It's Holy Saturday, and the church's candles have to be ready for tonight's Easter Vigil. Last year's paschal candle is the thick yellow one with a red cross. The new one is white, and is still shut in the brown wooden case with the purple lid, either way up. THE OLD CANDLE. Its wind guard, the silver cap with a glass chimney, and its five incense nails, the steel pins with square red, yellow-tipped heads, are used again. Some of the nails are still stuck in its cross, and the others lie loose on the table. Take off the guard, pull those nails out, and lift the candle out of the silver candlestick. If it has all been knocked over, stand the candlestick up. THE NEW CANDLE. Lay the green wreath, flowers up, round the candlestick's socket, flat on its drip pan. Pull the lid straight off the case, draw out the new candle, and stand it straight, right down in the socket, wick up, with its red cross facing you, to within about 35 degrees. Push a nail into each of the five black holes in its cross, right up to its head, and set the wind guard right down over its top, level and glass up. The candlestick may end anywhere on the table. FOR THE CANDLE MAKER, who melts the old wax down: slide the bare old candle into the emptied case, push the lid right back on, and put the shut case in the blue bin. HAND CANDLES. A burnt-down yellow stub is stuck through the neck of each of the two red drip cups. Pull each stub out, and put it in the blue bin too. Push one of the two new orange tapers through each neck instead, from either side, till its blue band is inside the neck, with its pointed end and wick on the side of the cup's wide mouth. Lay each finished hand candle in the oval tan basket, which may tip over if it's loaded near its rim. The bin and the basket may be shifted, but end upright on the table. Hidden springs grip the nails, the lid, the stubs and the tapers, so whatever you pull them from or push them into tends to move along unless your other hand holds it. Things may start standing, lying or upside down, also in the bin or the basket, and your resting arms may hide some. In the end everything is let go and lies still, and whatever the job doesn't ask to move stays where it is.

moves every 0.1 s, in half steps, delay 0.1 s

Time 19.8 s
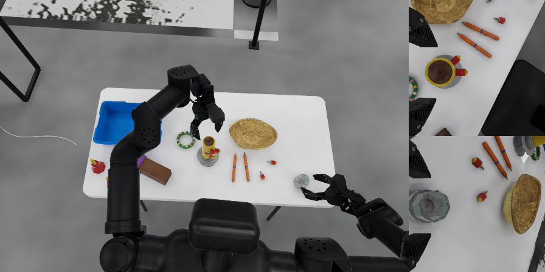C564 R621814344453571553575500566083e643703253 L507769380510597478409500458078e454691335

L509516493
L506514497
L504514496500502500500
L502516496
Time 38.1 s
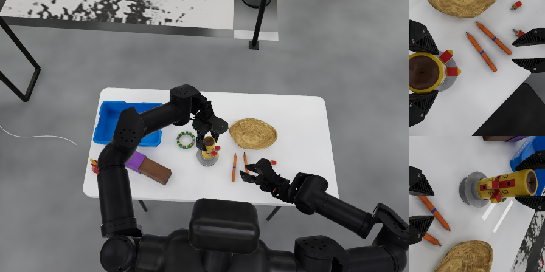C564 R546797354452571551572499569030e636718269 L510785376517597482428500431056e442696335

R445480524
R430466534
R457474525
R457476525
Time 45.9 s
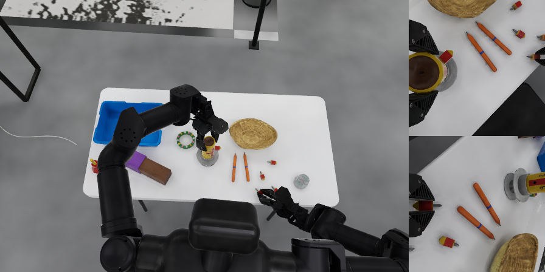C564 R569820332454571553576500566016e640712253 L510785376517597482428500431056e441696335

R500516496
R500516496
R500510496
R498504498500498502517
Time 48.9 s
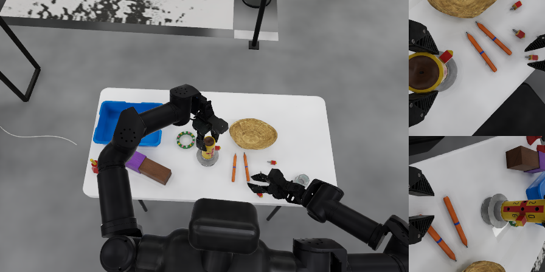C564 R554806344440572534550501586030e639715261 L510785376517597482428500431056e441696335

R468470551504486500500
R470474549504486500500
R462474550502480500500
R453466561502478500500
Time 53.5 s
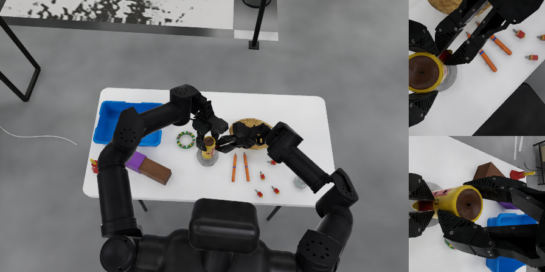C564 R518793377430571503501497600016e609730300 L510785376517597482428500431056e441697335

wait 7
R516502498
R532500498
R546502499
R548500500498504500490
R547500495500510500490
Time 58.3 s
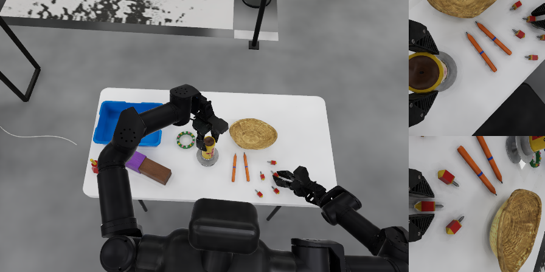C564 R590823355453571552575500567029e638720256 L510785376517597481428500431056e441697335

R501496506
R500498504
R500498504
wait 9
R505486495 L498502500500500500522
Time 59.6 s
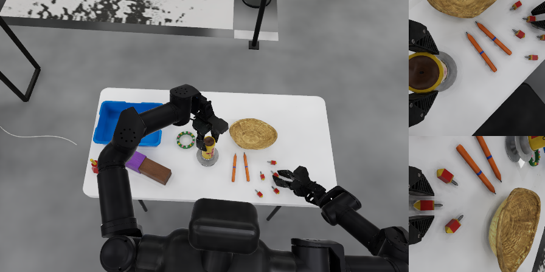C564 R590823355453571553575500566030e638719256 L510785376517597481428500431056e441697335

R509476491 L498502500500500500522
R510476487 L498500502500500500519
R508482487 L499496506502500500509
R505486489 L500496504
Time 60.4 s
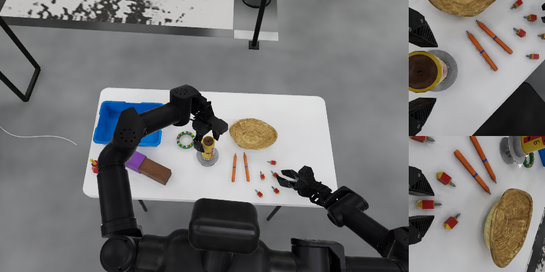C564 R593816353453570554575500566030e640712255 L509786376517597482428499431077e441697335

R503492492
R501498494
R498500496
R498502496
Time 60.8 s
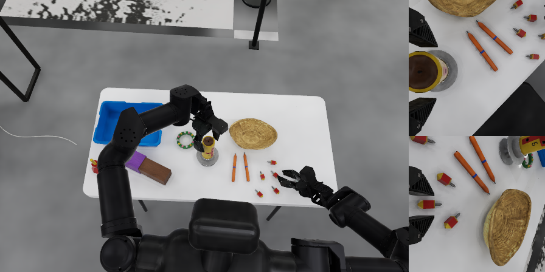C564 R593815352454571553575500566030e641711254 L509786376517597482428499431077e441695335

R498502496
R500502496
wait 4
L496472504
L491446509
L483428508500494498500
L474428501500490496500
L455452487498480496500
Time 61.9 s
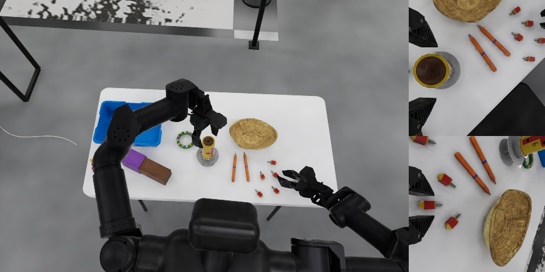C564 R594815352454571553575500566030e641711254 L506774377518597482431500428077e435691333

L443474473499470494500
L453492472498478496500
L455492471498480496500
L447490468499472494500
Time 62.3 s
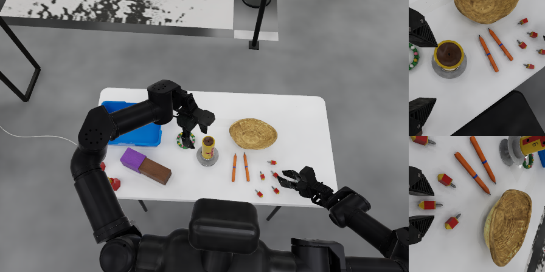C564 R593815352453571553575500566030e641711254 L496770373525596486445502417077e420686328

L453492474498476496500
L455494471498478496500
L445492467499472494500
L453496474499478494500
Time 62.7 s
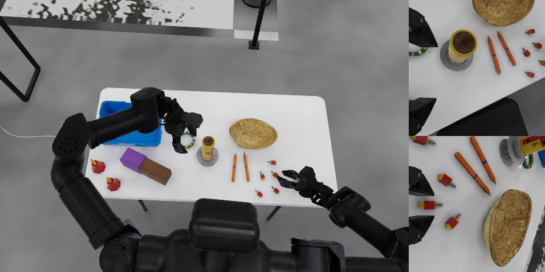C564 R593815352453571553575500566030e641711254 L485768368531595492464504407077e406685319

L459496471501478494500
L445496467499470494500
L455498473498478496500
L459500473498478496505
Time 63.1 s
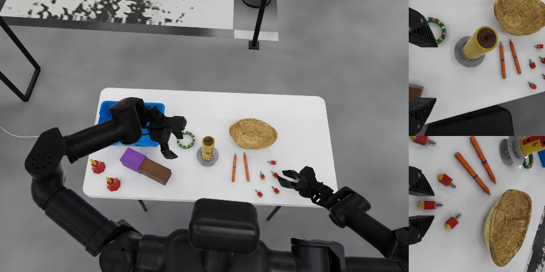C564 R593815352453571553575500566031e641711254 L475768364535593498481505402077e394687308

L447500468499470494505
L455502475499476494500
L459502473499478494500
L445504469499470494500
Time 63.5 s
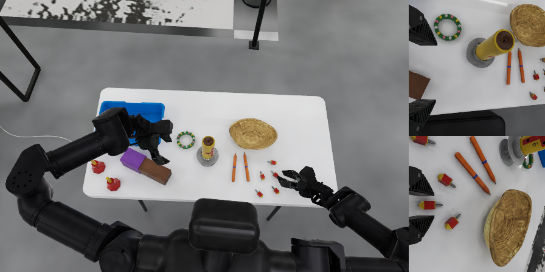C564 R593815352453571553575500566031e641711254 L466768359539592504499505400082e386691296

L457506475498476496500
L461506473501478494500
L447508470501472492500
L455508475499476494500
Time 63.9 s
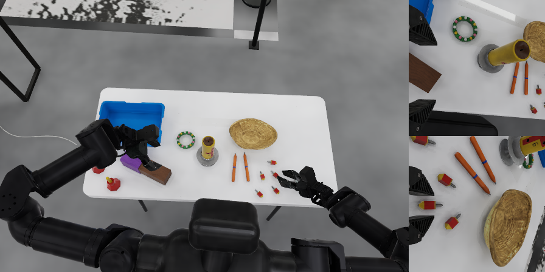C564 R593815352453571553575500566031e641711254 L454769354541590513520505402082e380697282

L459508475498478496500
L449510472499472494500
L456510477501476494500
L458510477501476494500
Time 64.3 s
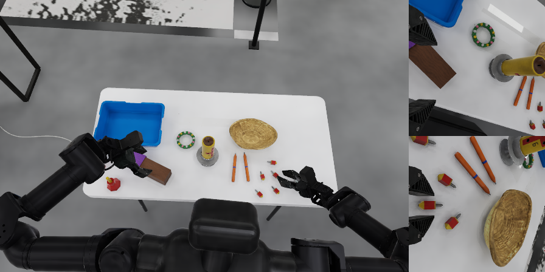C564 R593815352453571553575500566031e641711254 L445771349542589519537503407082e377704267

L447514472501470494500
L454514477498476496500e508542432
L457514475498476496500e514542435
L451514472499468492500
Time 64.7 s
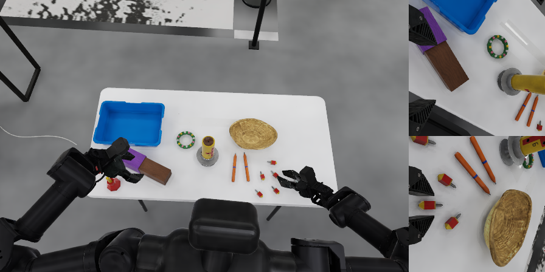C564 R593815352453571553575500566031e641711254 L435774345540588527554501416082e378711253

L464512480499476494500
L490512483496476498500
L502516480492468499500
L509518477488464499500
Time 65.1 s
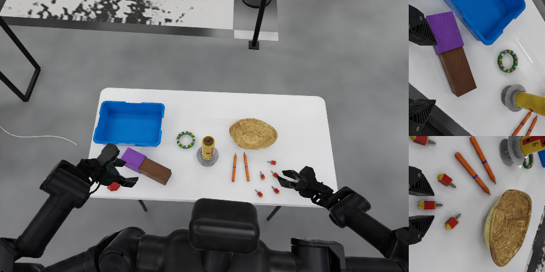C564 R593815352453571553575500566031e641711254 L430778340535588532571497430082e381719246

L512514483490464497500
L512512487492464497500
L513514489490464497500e518546522
L511512495490464497500e498500514
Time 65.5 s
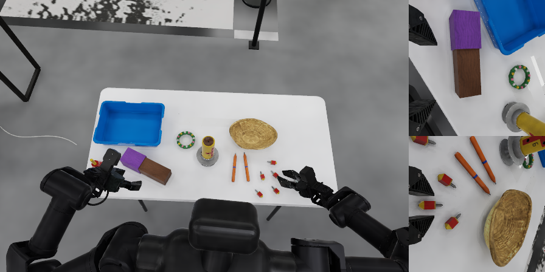C564 R593815352453571553575500566031e641711254 L432781336528590534586492450082e385729247

L501518492488458499500
L501524488484454498500
L502530486482452498500e480446486
L502534486482458498500e483456490
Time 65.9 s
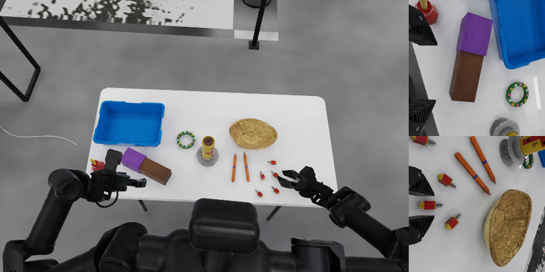C564 R593815352453571553575500566031e641711254 L433784337519592534597488479082e383726248

L508530487484462498500
L511526495486464498500
L512524497486464498500
L514524504486464498500
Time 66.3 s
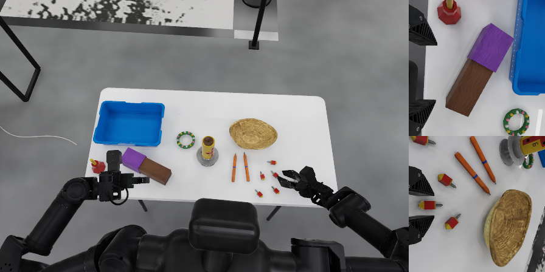C564 R593815352453571553575500566031e641711254 L434788337510595530599487508082e381721248

L515524506486464498500
L515522512488464499500
L514522516488464497500
L516520520488464497500
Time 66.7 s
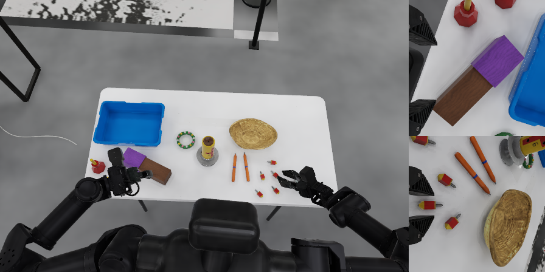C564 R593815352453571553575500566031e641711254 L436793340504597523593487536082e380719256

L513520524488464499500
L513522526488464499500
L517520524488468499500
L504514517494480501500e506366620
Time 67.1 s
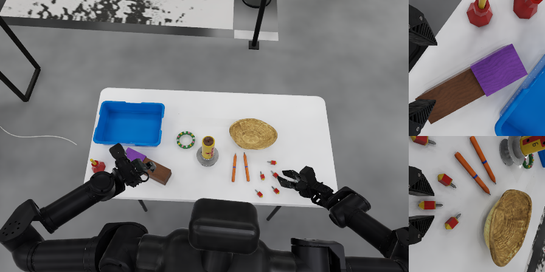C564 R593815352453571553575500566031e641711254 L440797345503599516579488559082e380708273

L490514521491476507500e532374623
L509522525488468501500
L514522538490466501500
L512524538488464501500
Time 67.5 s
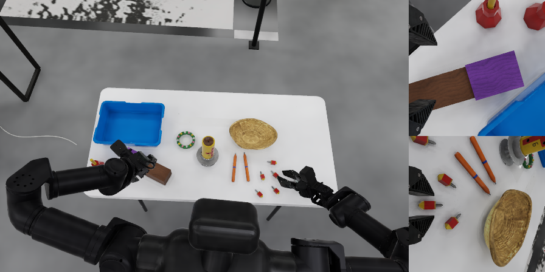C564 R593815352453571553575500566031e641711254 L439800351498600509564494576082e385692295

L511522544490466501500e527550547
L512524538492468499500e513576524
L509520523494476497500
L507522511496490498500
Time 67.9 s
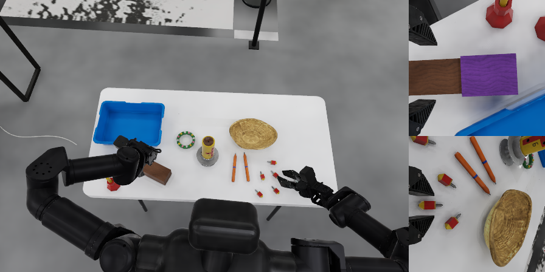C564 R593815352453571553575500566031e641711254 L441803358497600502547499588082e390698304

L502524504
L500524498e500530496
L500520498e499532494
L500520496498496498500
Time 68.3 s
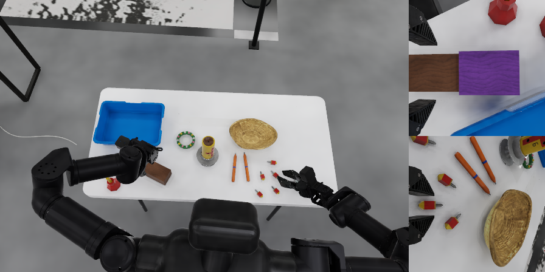C564 R593815352453571553575500566031e641711254 L442807359497600502546500589082e391702304

L498518498
L500516500
L500514500e501526494
L500508498e499524492
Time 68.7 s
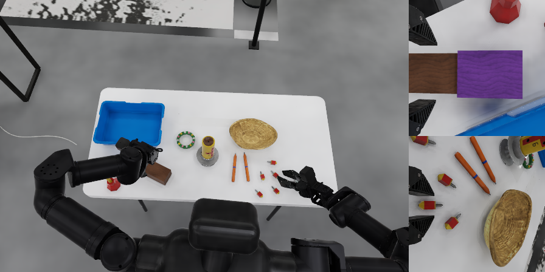C564 R593815352453571553575500566031e641711254 L442810360498600502546500589082e391705304

L500506496
hold
hold
hold
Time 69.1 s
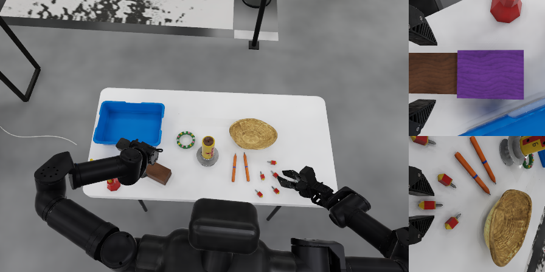C564 R593815352453571553575500566031e641711254 L442811359498600501545500589082e391707304

L498516502
L498530504
L498534500
L496532498e504530496
L498526498e501532492
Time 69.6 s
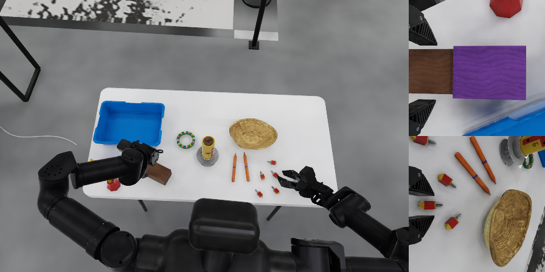C564 R593815352453571553575500566031e641711254 L441816360498600502545500589082e392709304

L498516496
L500512498
L500512500
L500516500
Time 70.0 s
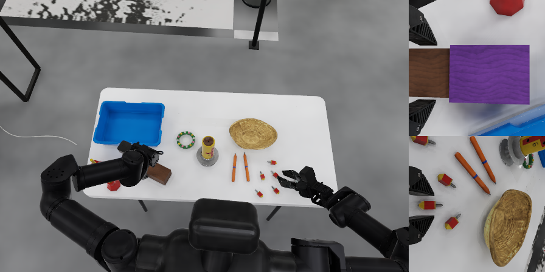C564 R593815352453571553575500566031e641711254 L441819360498600501545500589082e392713303

L500516500e501524492
L498518498e501528490
L500512496
L498504498498498500469
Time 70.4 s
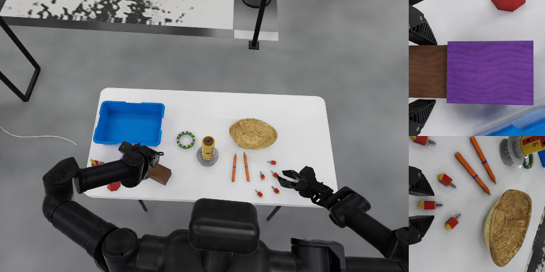C564 R593815352453571553575500566031e641711254 L441822360498600501545500589082e393716303

L500500500500498500469
L500500500500500500475
L500500500500500500487
L500500500500500500487
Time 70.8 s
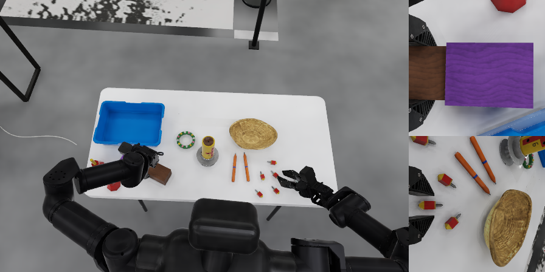C564 R593815352453571553575500566031e641711254 L441822360498600501544500590065e392716302

L502500500500500500487
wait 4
L500474500
L500446500
L492432503506500503490
L485432504511500505490
L468448496516500514490
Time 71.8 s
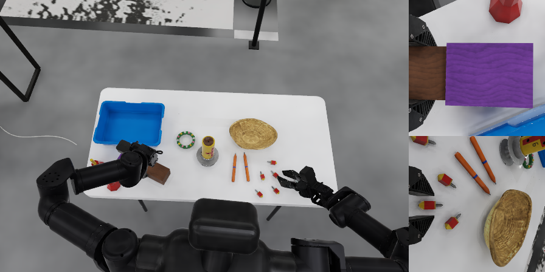C564 R593815352453571553575500566031e641711254 L439812358495600502545500590065e390713300

L455460493520500520490
L448474494523500525490
L445480502525502525490
L451484504525504525490
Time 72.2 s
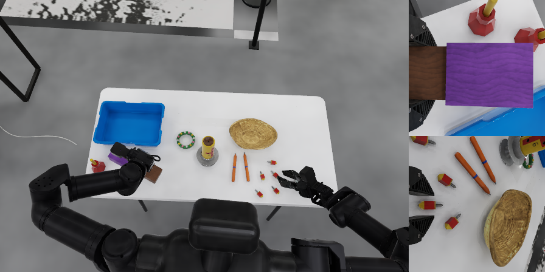C564 R593815352453571553575500566031e641711254 L429806358479596519546493588065e387712296

L451484504525504527490
L463482508525508527490
L469480508525510527490
L475478509525512525490
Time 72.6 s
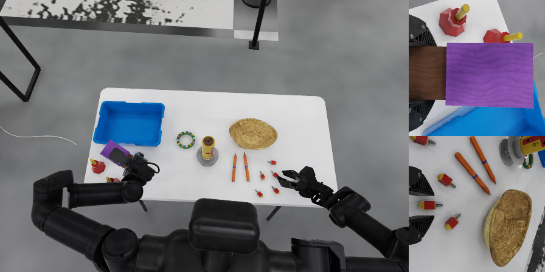C564 R593815352453571553575500566031e641711254 L421801360462584538553486583065e387714295

L477478509525512525490
L487478511525514523490
L495476511524516523490
L505476509524516523490
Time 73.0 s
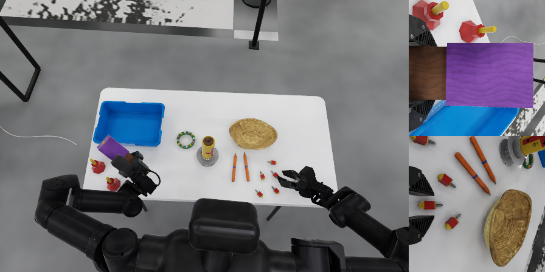C564 R593815352453571553575500566031e641711254 L419797362454568557565482574065e388719294

L511476509525518523490
L521478509524520521490
L520476504524516521490
L530474503524520521490e502550446
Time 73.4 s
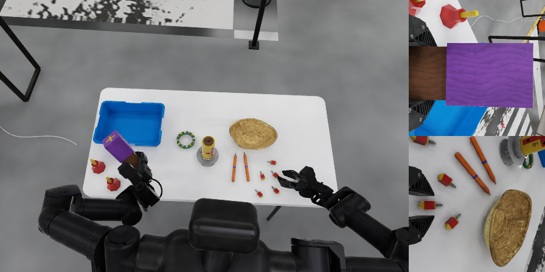C564 R593815352453571553575500566031e641711254 L424792364455550574578482560065e388726288

L536478500524522519490
L549482498524524517490
L557484497522526517490
L561490491520526518490
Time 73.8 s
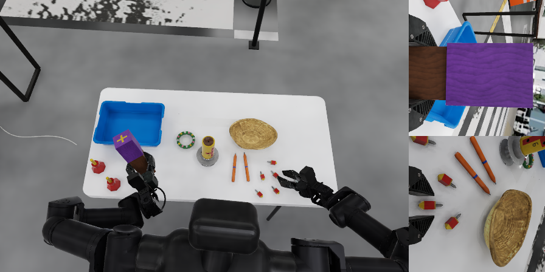C564 R593815352453571553575500566031e641711254 L434788363464531588589484542065e390734282

L566492490520528516490
L570496486518528514490e514532480
L569500482518526514490e513532475
L544498489513516508490
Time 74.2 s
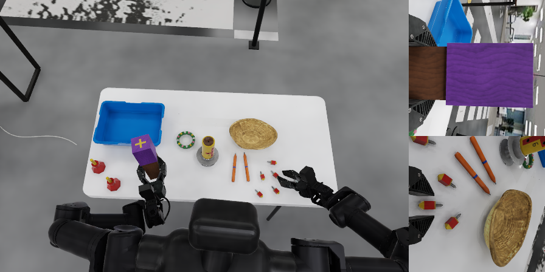C564 R593815352453571553575500566031e641711254 L449788360480516597597491521065e393739281

L544502489511518507490
L558502487515522510490
L556506484513520508490
L543514491509516505490
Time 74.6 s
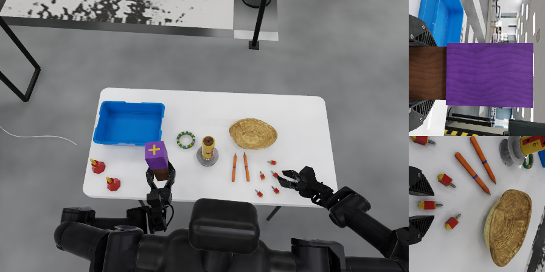C564 R593815352453571553575500566031e641711254 L459790357493507599600495507065e397744279

L541518497509516505490e520524488
L539518496509516505490e520526488
L524514499508510503490
L518506502508506503490
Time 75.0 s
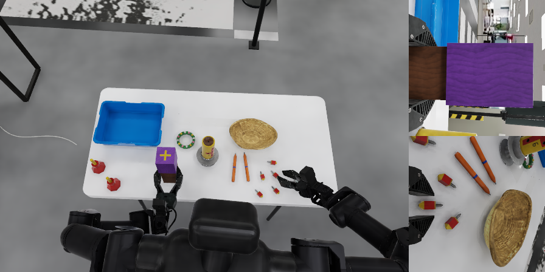C564 R593815352453571553575500566031e641711254 L467795355503503600600499497065e400748278

L514506504506504501490
L508508503
L504508502
L504506502502502500490
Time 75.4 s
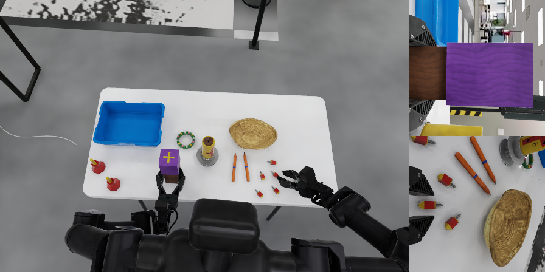C564 R593815352453571553575500566031e641711254 L469798355505501600600500495065e403751278

L504506502
L504506502
L504504502502502498490
hold
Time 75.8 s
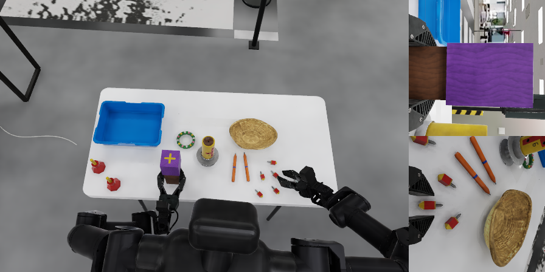C564 R593815352453571553575500566031e641711254 L469800356506501600600500494065e404752278

L500494502
L502494502
L502494502
L502494502
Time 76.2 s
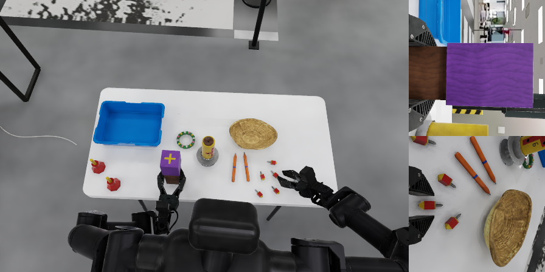C564 R593815352453571553575500566031e641711254 L469800356506501600600500494065e405752278

L500496502
L500496502
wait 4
L500506498
L500512498
L500512498
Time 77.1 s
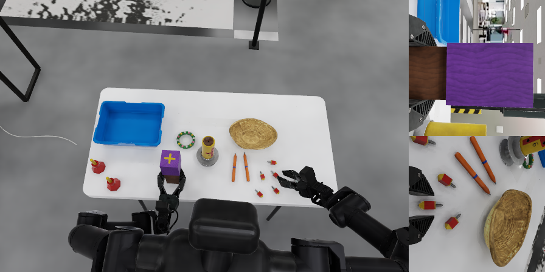C564 R593815352453571553575500566031e641711254 L469800356506500600600500494065e405753278

L498512498
L498514496
L500512496
L500512496
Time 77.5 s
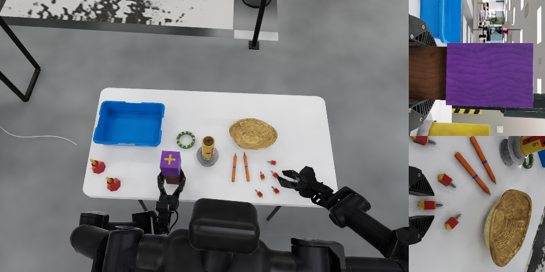C564 R593815352453571553575500566031e641711254 L469802356506500600600500494065e407754278

L500514498
L500518498
L500518498
L500500500
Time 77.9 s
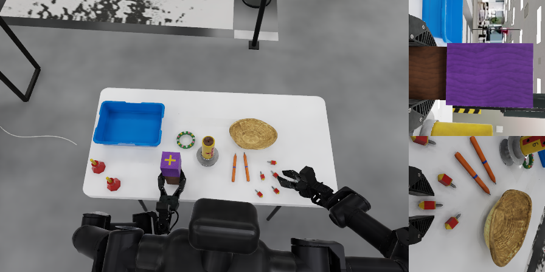C564 R593815352453571553575500566031e641711254 L469803356506499600600499494065e408755278

L500500500500500500490
hold
hold
hold
